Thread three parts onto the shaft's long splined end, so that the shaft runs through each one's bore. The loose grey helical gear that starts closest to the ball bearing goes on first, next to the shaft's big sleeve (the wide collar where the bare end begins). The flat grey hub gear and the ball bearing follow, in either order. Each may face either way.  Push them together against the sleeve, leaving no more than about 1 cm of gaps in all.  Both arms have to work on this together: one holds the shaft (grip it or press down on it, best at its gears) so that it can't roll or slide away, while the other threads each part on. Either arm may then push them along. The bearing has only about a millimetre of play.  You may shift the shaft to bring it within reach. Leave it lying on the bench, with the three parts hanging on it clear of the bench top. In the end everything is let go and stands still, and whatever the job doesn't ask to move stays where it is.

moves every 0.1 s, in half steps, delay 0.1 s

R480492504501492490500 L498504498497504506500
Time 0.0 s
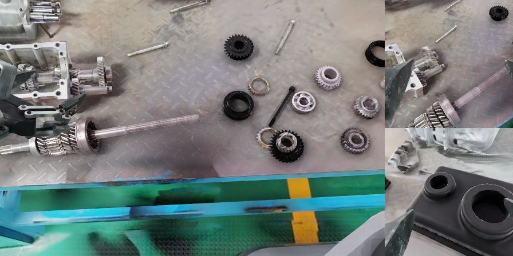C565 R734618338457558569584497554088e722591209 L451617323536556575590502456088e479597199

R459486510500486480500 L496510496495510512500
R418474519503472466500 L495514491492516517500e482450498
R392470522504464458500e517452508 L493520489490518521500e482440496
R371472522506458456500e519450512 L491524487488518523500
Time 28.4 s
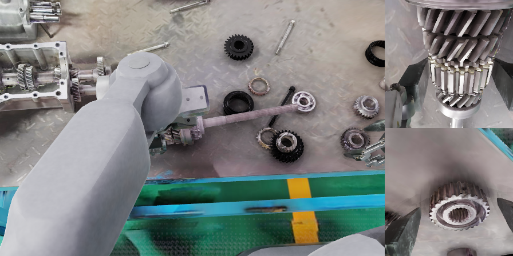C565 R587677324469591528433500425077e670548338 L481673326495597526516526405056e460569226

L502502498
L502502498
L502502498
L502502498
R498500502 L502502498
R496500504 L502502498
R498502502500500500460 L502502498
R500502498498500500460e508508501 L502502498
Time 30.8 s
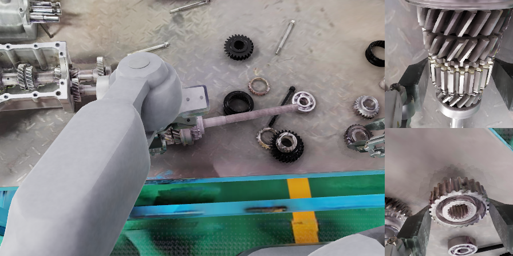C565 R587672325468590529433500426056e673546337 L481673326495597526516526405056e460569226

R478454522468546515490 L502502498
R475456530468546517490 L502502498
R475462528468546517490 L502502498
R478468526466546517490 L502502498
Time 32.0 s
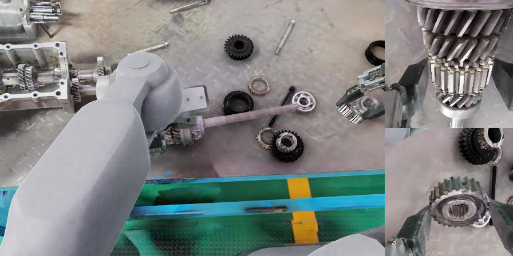C565 R577657332448585492418454534056e701560326 L481673326495597526516526405056e460569226

R482496520460544518490 L502502498
R482496518460542518490 L502502498
R484500517460542516490 L502502498
R484500517460540516490 L502502498
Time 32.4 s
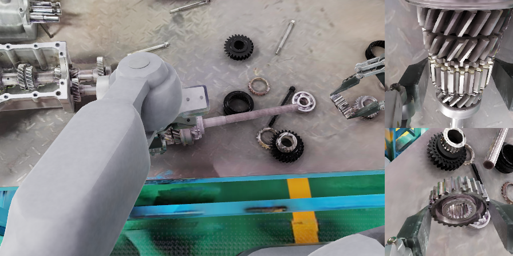C565 R574656334435575487440460569056e706568323 L481673326495597526516526405056e460569226

R485502513458540516490 L502502498
R485504515459542514490 L502502498
R485508511457540514490e505514494 L502502498
R485508509457538514490e502506498 L502502498
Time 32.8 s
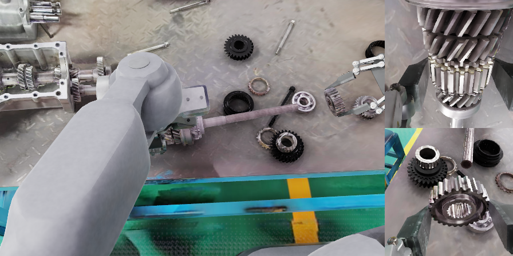C565 R571657336425565486463477590056e708575320 L481673326495597526516526405056e460569226

R491514507467528509490 L502502498
R490514501477520506490 L502502498
R492508499488512503490e493496505 L502502498
R496500502e493488507 L502502498
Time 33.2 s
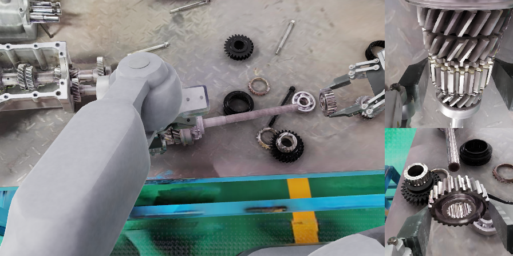C565 R568659337418555488486500599056e708577320 L481673326495597526516526405056e460569226

R498494502 L502502498
R498492502 L502502498
R498492502 L502502498
R498494502 L502502498
R498496500 L502502498
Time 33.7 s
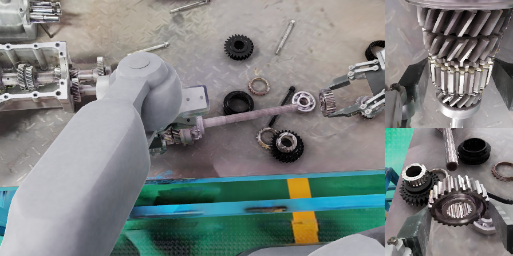C565 R568660337418555489487501599056e708576321 L481673326495597526516526405056e460569226

L502502498
L502502498
R494498499 L502502498
R490500499 L502502498
R486500499502498502490 L502502498
R490502499e480476518 L502502498
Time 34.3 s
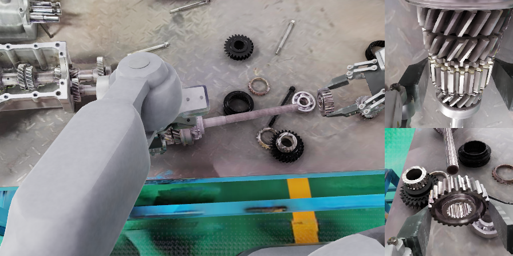C565 R566659337417555489486500599056e707576321 L481673326495597526516526405056e460569226

R490504501e478470520 L502502498
R494506501 L502502498
R492506501 L502502498
R492504501 L502502498
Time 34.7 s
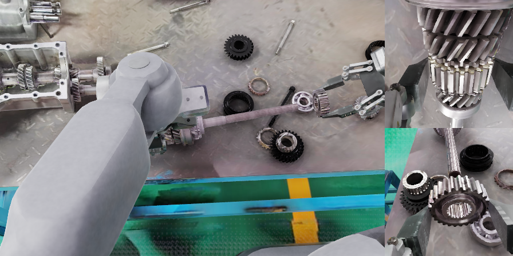C565 R564659336417554488486500599056e704572324 L481673326495597526516526405056e460569226

R492504501e483486512 L502502498
R490504501e481484514 L502502498
R490506501 L502502498
R492504501 L502502498
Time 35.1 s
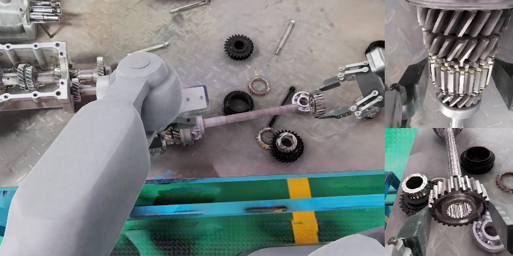C565 R562659336417554488486500599056e701571326 L481673326495597526516526405056e460569226

R492504501 L502502498
R490504501 L502502498
R488506501e481490512 L502502498
R492504501e483488512 L502502498
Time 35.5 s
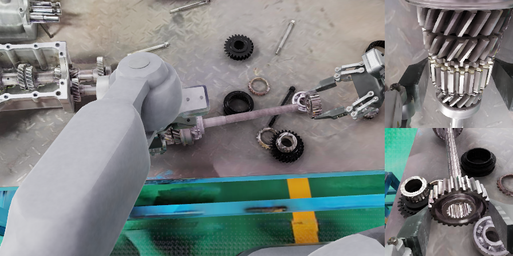C565 R560659336417554488486500599056e699571327 L481673326495597526516526405056e460569226

R494504501 L502502498
R492504503 L502502498
R488504501 L502502498
R490504501 L502502498
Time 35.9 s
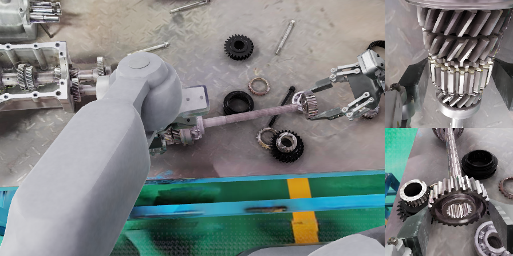C565 R558660335417554488486500599056e697569329 L481673326495597526516526405056e460569226

R490504501 L502502498
R490506501 L502502498
R488506501e481492510 L502502498
R492504501e483490510 L502502498
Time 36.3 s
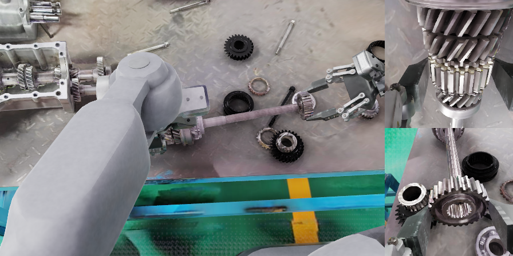C565 R556660335417554488486500599056e695570330 L481673326495597526516526405056e460569226

R492504501 L502502498
R490504503 L502502498
R490504501 L502502498
R490504501 L502502498
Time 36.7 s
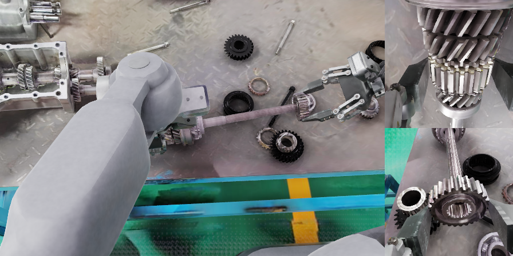C565 R554660335417554488486500599056e692569332 L481673326495597526516526405056e460569226

R490506501 L502502498
R490504501 L502502498
R494504501 L502502498
R496502504e491494505 L502502498
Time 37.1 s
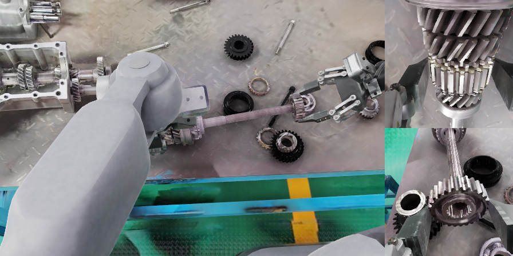C565 R553660334417554488486500599056e691569332 L481673326495597526516526405056e460569226

R500504504e492494503 L502502498
R502504504 L502502498
R502504504 L502502498
L502502498
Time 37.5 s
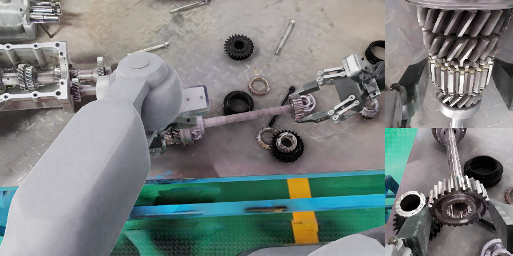C565 R552661334417554488486500599056e690568333 L481673326495597526516526405056e460569226

L502502498
L502502498
L502502498
L502502498
R482502496 L502502498
R464504495 L502502498
R441506488498500504490 L502502498
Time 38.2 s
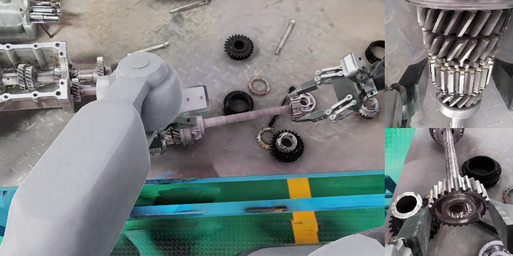C565 R550661335417555489486499599056e688569334 L481673326495597526516526405056e460569226

R429508489497500506490 L502502498
R453506490 L502502498
R453504492499500506490 L502502498
R440506494499500508490e444512517 L502502498
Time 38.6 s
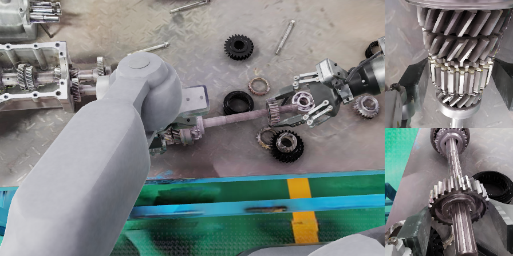C565 R540663333416552488486500599056e679573337 L481673326495597526516526405056e460569226

R451506489e448504515 L502502498
R453512490500498502490 L502502498
R440512496500500504490 L502502498
R449506491
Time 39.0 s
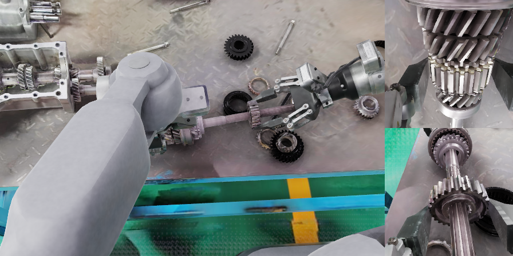C565 R529664332414549488486499599056e671575340 L481673326495597526516526405056e460569226

R461506492
R464506497
R462506495
R469504493
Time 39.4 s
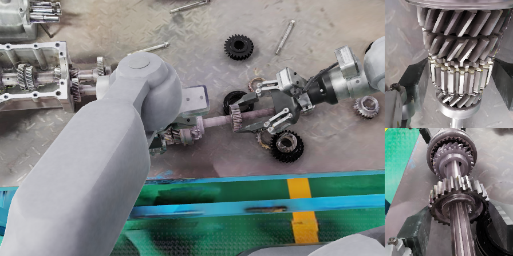C565 R521666331413548488485499599056e663579341 L481673326495597526516526405056e460569226

R470502495e468500503
R470502495e468498503
R472502495500500498490
R476504500501502494490
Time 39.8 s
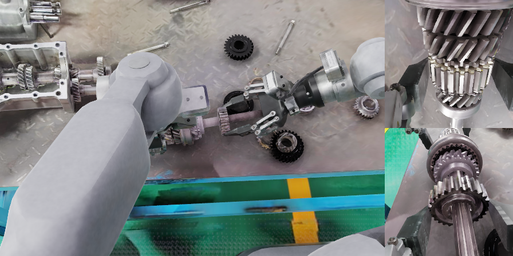C565 R515666330413548488486500599056e657580341 L481673326495597526516526405056e460569226

R476502498501500494490
R478502496501500494490
R486500499
R488500497500500496490
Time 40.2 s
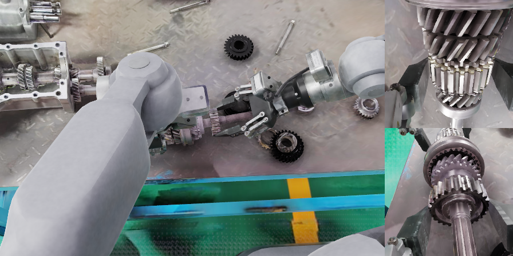C565 R511667329415551488486500599056e652579342 L481673326495597526516526405056e460569226

R490500499
R488500499500498496490
R488500499
R486500499500500496490
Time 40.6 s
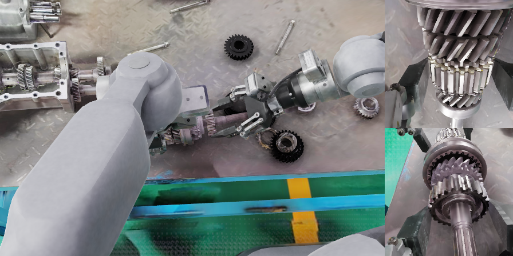C565 R509668329416553488486500599056e650579342 L481673326495597526516526405056e460569226

R488498497
R492498499e500512498
R496498502e504514498
R496498500 L502502498
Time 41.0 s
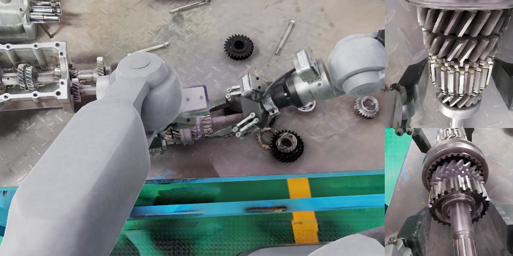C565 R508668329417555488486500599056e648579342 L481673326495597526516526405056e460569226

R496498498 L502502498
R496498498 L502502498
R496498498 L502502498
R496498498 L502502498
R496498498 L502502498
R496498498 L502502498
R496498498 L502502498
R498498500500500500517 L502502498
R500496500500500500517 L502502498
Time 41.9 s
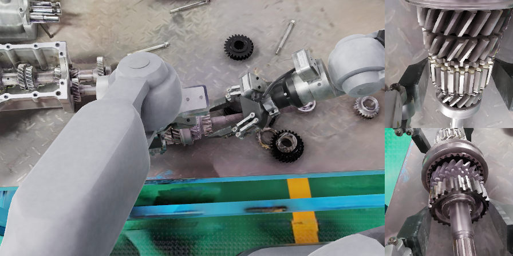C565 R507668329417555488486500599057e649580342 L481673326495597526516526405056e460569226

R500496498500500500516 L502502498
R502500498500500500507 L502502498
R514484501 L502502498
R524466502502500502500 L502502498
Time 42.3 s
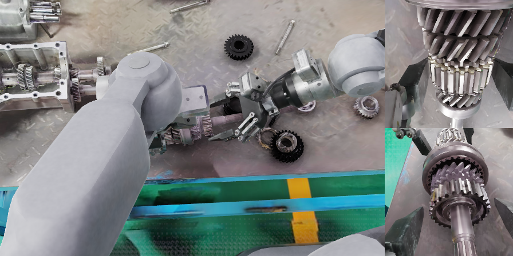C565 R507667329417554488486500599072e650579342 L481673326495597526516526405056e460569226

R553434509 L502502498
R579414511504500504500 L502502498
R585422518517494508500e601448489 L502502498
R581440514530486507500e590456484 L502502498
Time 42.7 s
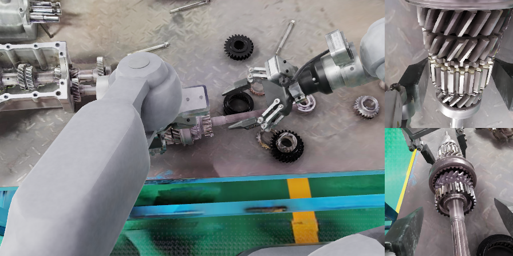C565 R518655331415552490486495599073e662571342 L481673326495597526516526405056e460569226

R570460508538480505500 L502502498
R561470510546476506500 L502502498
R560482508548472504500 L502502498
R561486512548472504500 L502502498
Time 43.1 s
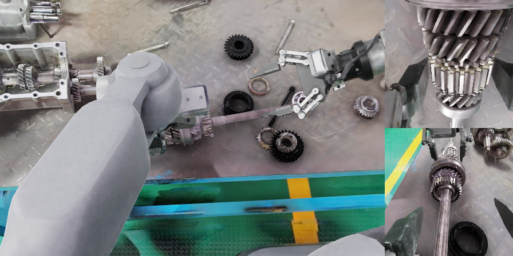C565 R530647333414550492474470592073e674563339 L481673326495597526516526405056e460569226

R561490514548472502500 L502502498
R561494514548474500500 L502502498
R559494513546472498500 L502502498
R557496513547472496500 L502502498
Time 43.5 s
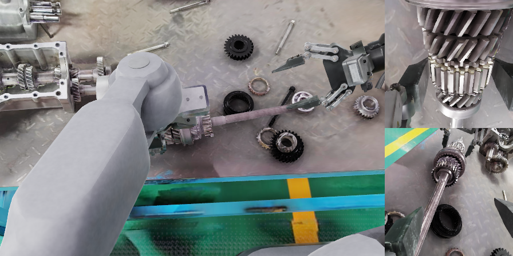C565 R541644336414551492458440568073e681554336 L481673326495597526516526405056e460569226

R555500517547472494500e532472481 L502502498
R551502513545470494500e530476481 L502502498
R549504513543468492500 L502502498
R545506514545468490500 L502502498
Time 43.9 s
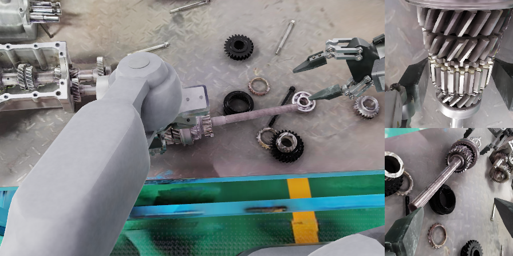C565 R552644338418557491443423528073e687547332 L481673326495597526516526405056e460569226

R543508516545468490500 L502502498
R539508512543468488500 L502502498
R537512511541468486500 L502502498
R533512509539464486500e497476494 L502502498
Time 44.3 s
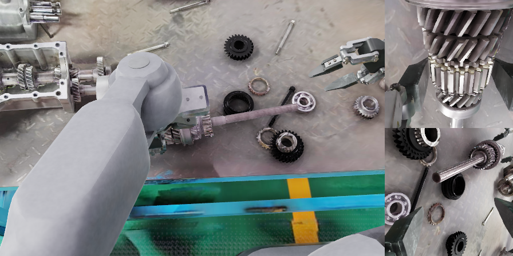C565 R561646341426566492435425488073e688541329 L481673326495597526516526405056e460569226

R529516509539464486500e490480497 L502502498
R525516514539464486500 L502502498
R521518512540462484500 L502502498
R519520512538462483500 L502502498
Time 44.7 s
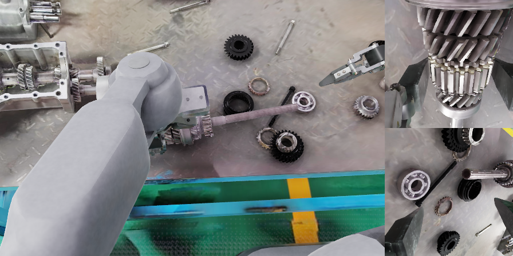C565 R566649343435576493436441450073e685536329 L481673326495597526516526405056e460569226

R513520509538462483500 L502502498
R513522509538462483500 L502502498
R507526507536462481500 L502502498
R506528505534460481500 L502502498
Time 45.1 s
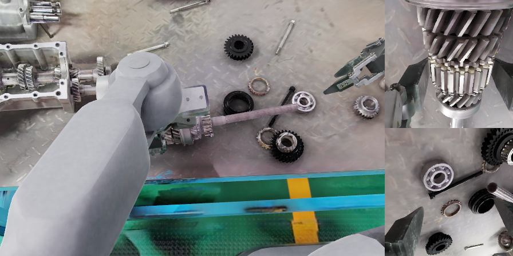C565 R569654345446584499449467421073e678531329 L481673326495597526516526405056e460569226

R500530504536458483500e457496512 L502502498
R498532504536458483500e461506512 L502502498
R490528497525468488500 L502502498
R489522493517476492500 L502502498
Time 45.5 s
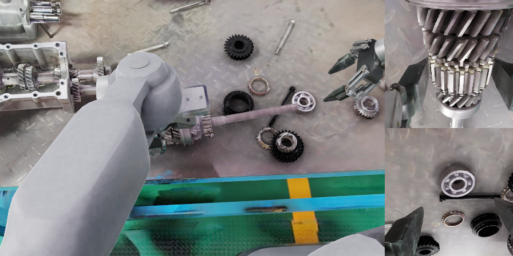C565 R570659347456589506470492405073e670529331 L481673326495597526516526405056e460569226

R494512497511488495500 L502502498
R498506498e504510504 L502502498
Re512512503 L502502498
L502502498
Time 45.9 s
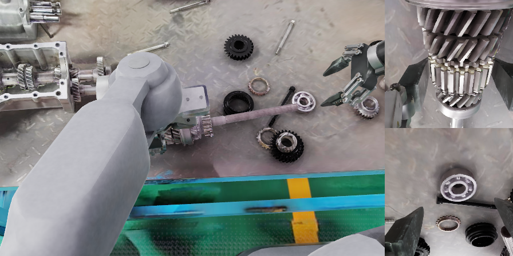C565 R568661347459591509480501402073e665530332 L481673326495597526516526405056e460569226

L502502498
L502502498
L502502498
L502502498
L502502498
L502502498
R494512501 L502502498
R488526501 L502502498
R482540502e494550522 L502502498
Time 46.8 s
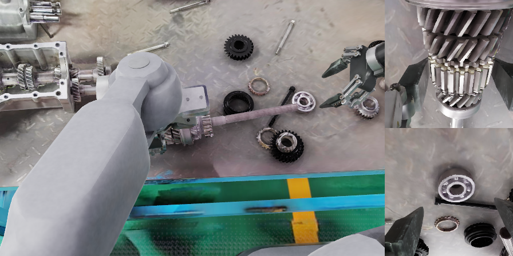C565 R568663346458590509480501402073e666532333 L481673326495597526516526405056e460569226

R482544502e500558524 L502502498
R486532501 L502502498
R488524503 L502502498
R489522505 L502502498
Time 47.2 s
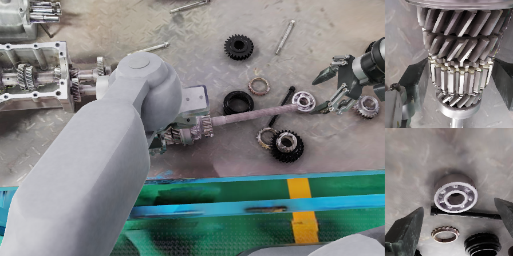C565 R565669346459591509480501402073e665540337 L481673326495597526516526405056e460569226

R490522503e507540511 L502502498
R492518503e513542509 L502502498
R492514501 L502502498
R494510503 L502502498
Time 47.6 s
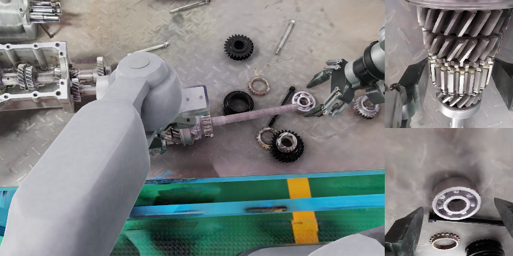C565 R563673346459591509480501402073e665547339 L481673326495597526516526405056e460569226

R495510506 L502502498
R493512505e504522504 L502502498
R494512503e506526505 L502502498
R498508502 L502502498
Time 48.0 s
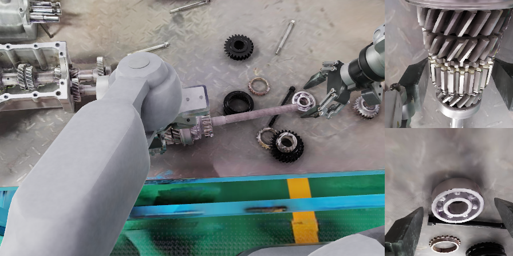C565 R562675347459591509480501402073e664549339 L481673326495597526516526405056e460569226

R500502504 L502502498
R501500506 L502502498
L502502498
L502502498
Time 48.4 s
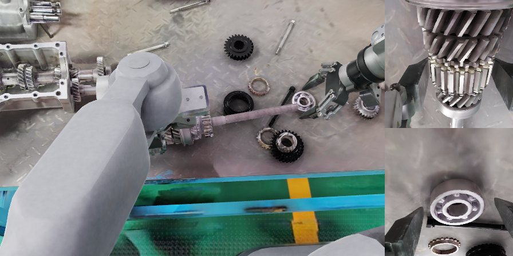C565 R561676347458591509480501402073e665551340 L481673326495597526516526405056e460569226

L502502498
L502502498
L502502498
L502502498
R500500500500500502460 L502502498
R500500500500500502460 L502502498
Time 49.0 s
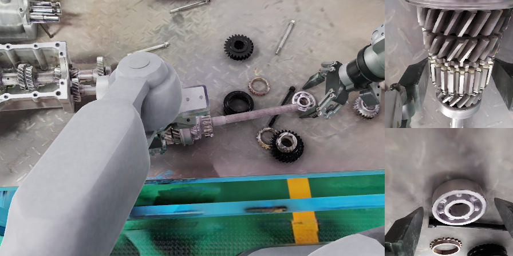C565 R562676347459591509480501402069e665551340 L481673326495597526516526405056e460569226

R500502498498500500460 L502502498
R500502496498500500460 L502502498
R500502498500500500460 L502502498
R500502498500500500460 L502502498
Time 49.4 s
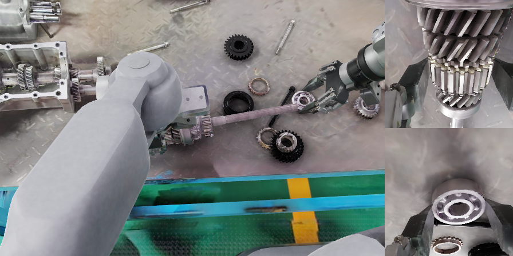C565 R562676348458590509480500402051e666551340 L481673326495597526516526405056e460569226

L502502498
L502502498
L502502498
L502502498
L502502498
L502502498
L502502498
L502502498
R502476496500502502490 L502502498
R505452494499502506490 L502502498
R504442500489520511490 L502502498
R501448506474538516490 L502502498
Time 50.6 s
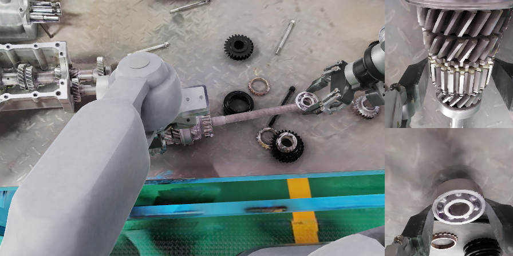C565 R563672345457590508476497403051e669550339 L481673326495597526516526405056e460569226

R501460506468544517490 L502502498
R504466504466546517490 L502502498
R504468502466546515490 L502502498
R506468503466546515490 L502502498
